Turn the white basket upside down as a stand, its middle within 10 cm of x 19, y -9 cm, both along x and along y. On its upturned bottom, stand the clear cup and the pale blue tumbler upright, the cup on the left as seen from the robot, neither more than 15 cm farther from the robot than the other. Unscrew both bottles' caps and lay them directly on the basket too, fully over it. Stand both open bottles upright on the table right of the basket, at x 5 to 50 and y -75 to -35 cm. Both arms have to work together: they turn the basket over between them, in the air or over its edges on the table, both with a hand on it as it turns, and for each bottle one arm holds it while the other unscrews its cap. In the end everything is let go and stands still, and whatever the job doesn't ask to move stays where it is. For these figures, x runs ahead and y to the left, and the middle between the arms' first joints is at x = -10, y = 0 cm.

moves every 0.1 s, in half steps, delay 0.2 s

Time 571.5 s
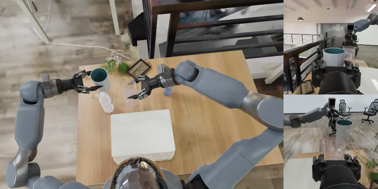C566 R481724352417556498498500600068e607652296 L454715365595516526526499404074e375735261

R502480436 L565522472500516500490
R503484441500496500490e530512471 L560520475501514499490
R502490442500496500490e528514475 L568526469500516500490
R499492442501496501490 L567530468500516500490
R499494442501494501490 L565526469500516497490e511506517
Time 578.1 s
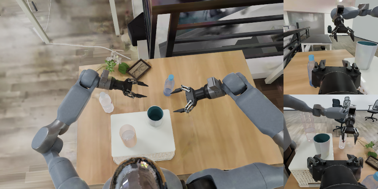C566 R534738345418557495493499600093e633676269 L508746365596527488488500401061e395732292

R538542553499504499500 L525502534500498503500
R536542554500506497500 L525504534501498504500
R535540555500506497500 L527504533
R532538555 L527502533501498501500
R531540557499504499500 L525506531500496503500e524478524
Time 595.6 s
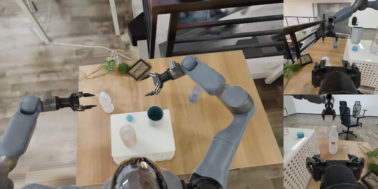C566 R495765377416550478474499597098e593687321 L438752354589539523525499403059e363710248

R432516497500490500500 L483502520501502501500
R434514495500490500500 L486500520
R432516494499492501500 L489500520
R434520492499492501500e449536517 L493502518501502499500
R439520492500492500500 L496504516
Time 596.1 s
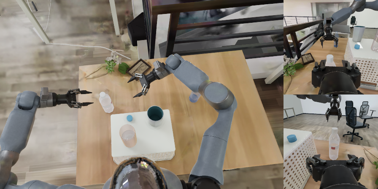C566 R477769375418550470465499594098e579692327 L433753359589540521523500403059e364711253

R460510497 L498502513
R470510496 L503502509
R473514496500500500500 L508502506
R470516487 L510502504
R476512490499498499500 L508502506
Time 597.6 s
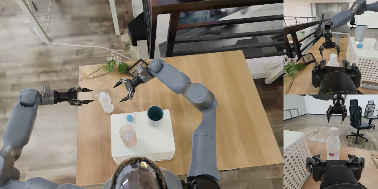C566 R458777371420549465461501592098e564700331 L433755362590539521523500403059e366711257

R497498497 L504500501
hold
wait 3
R475514488501496499500 L520508506500504500500
R449528480501494499500 L540518512499508499500
R452526480 L538518510499508499500
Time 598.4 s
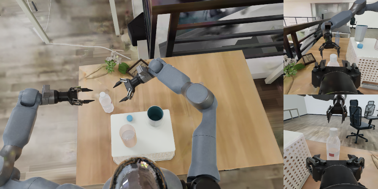C566 R457777371420549465460500592098e563700331 L434755363590539520522500402059e366712258

R461530486501496496500 L532518507500506500500
R456534484503496497500 L537520506500508500500
R461528480 L534518503500508500500
R476524487500498497500 L524516502
R480520494 L516514502500502500500
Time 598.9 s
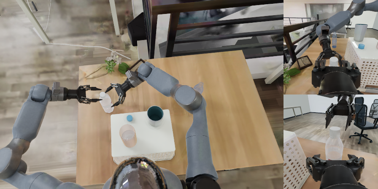C566 R444784365422550462456500590098e553704331 L445758365591538514515500401059e369714266

R486512494501498499460 L514512497499504499460
R500508500500500497460 L504508499497502500460
R504504507501502499460 L494506500499500501460
R504502504501500499460 L497504497500500500469
R504502501500500500460 L497504500500498500469
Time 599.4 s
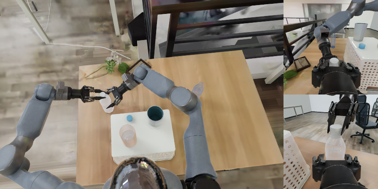C566 R440787363423551461455500589067e549706331 L449760365592538512512500401032e371716268

R504502501500500500460e504508499 L497504500500498500469
R501502501500500500460 L496504499
R503500503500508500490 L496500501499484501490
R504498504500516500490 L499498504499466501490
R510496499499518499490 L504496499500462500490
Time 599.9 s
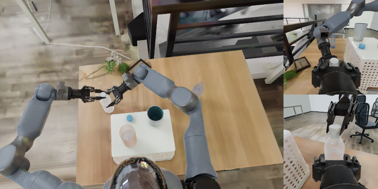C566 R440787364423551462456500590063e551706331 L449760366592538514515500401032e370715267

R513496496499518499490 L509494494500464500490
R516494499500518500490 L511492497500464500490
R517492500500518500490 L514492497500464500490
R520492503500518500490 L517492497500464500490
R520492503499518501490 L518490499500462500490
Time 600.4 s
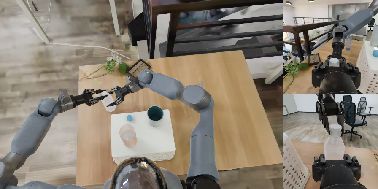C566 R443786366418552477473500596063e563701331 L451759369581538544548500412032e364712251

R520494503499518501490 L518490499500462500490
R521494504500518500490 L520488497499464501490
R520492506500520500490 L518486499500464500490
R520492506500520500490 L518484499501464501490
R517494503500518500490 L516486496500464500490
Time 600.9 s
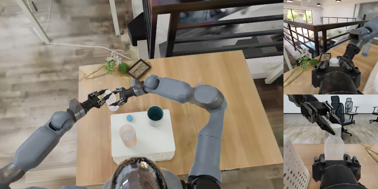C566 R448785368415551492490500600063e573697329 L455758371560538570576500435032e362710243

R514492506500518500490 L518486499500464500490e508536517
R511492506500520500490 L517490497499464499490e514548528
R508492506500520500490 L514488494500466497490
R503492503500512500490 L513482493500482500490
R501492504e513508496 L514476494
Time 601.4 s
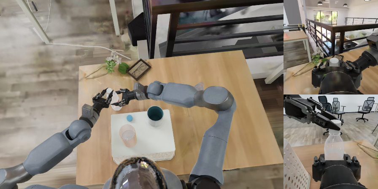C566 R452784369415552507508500600063e581695327 L456755373531538587594500467032e364716246

R500492508e509508497 L511480497
R497492508 L511480497
R497494506 L507480499
R497494506 L506478500
R499496504 L503480500
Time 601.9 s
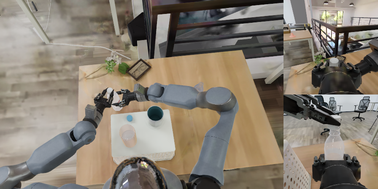C566 R452784369415552509511501599063e583695326 L457751372526539588596500471032e365718249

L503480500
L500480500
L500482500
L500488500
L497492500
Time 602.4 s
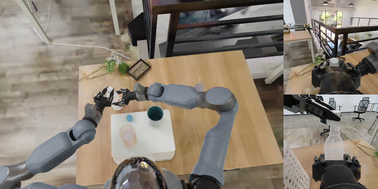C566 R452783369415552510512500599063e583695326 L458748372527538588596500471032e365718250

L497494500
L499494501
L499494501
L497494500
L499496499
hold
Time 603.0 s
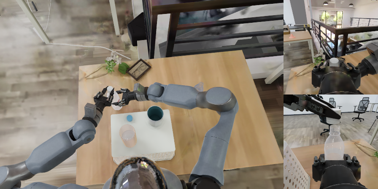C566 R452783369415552510512500599063e583695326 L458747372527538588596500471032e365717250

L496498501
L496498501
hold
hold
hold
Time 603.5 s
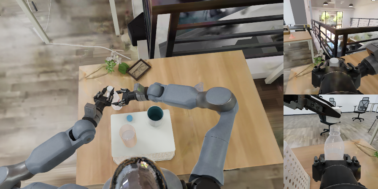C566 R452783369415552510512500599063e584695325 L458747372527538588596500471032e365717249

R525498503 L501500493500504500490
R554494506 L504498484500506500490
R571494512500502500490 L506496480500506500490
R569494508 L510498479500508497490
R562494506500502500490 L507500482501506499490
R562494509 L504502482500506500490
R564492508500502500490 L510502479497508500490
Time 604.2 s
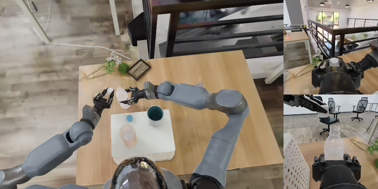C566 R467782372415552511513500599063e593693321 L458746368532537587594500466032e363714245

R564494510 L506504480499506501490
R564494508e543500472 L509502480500508500490
R566494508500502500490e543502469 L509504477499508499490
R564494513 L506506480500506500490
R562494509501504501490 L509506480500506500490
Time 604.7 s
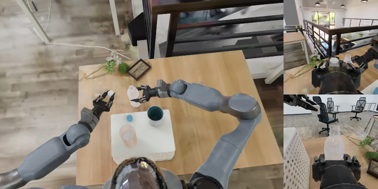C566 R483781374415552512514500599063e603692315 L460745364537538585592500460032e362711241

R568494509 L509508477499508499490
R565498503 L507506479499508499490
R564496502500504500490 L506508477499506501490
R568494501 L510508476499508501490
R564496496500504500490 L510508476499508499490
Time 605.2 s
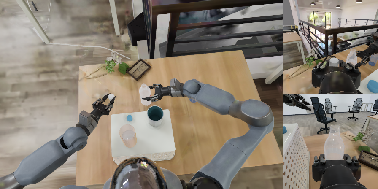C566 R500779376415551514517500599063e613691307 L461746359542537583589500455032e361708236

R562496492 L507508479499508499490
R567496485500504500490 L507510476500508500490
R562498486 L507508479500506500490
R558498479500504500490 L509510477497508500490
R561498476500506500490 L510508476497510500490
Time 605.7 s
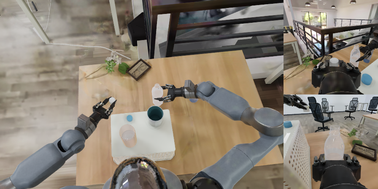C566 R518779375416552518521500598063e621690297 L463746354547537580586500449032e361705232

R560498475 L506508477500508500490
R555498474499504501490 L506508477500506500490
R558496474501506501490 L507510476497508500490
R557498472 L509508477499508499490
R555498474499504501490 L507506479500508500490
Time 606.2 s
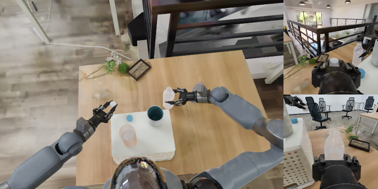C566 R535779370417552522525500597063e629690285 L464747349553538576582500443032e361702228

R560496475500506500490 L509508475499508501490
R560498475 L507506476499508499490
R557498475499504501490 L509508475499508499490
R562496481501506501490 L507508476499508501490
R564500485500506500490 L509506477499508501490
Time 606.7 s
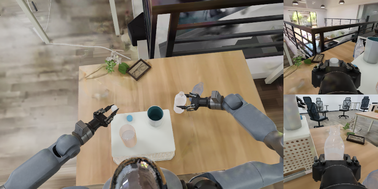C566 R550778363418552525529500596063e635692271 L466748343558537572578500437032e361699225

R562498486500506500490 L507506476499508499490
R567496488 L509508475499508499490
R565498489501506501490 L507508476500508500490
R565500495501506501490 L509508475500508500490
R568502492500504500490 L507512476497508500490
